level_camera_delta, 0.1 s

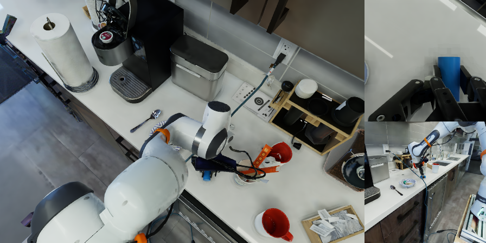R 101 923 234, -3 93 -37, -100 -1 7, 29. Camera 944, 0 89 45, 100 0 0

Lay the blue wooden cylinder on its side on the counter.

R501504501502498499514
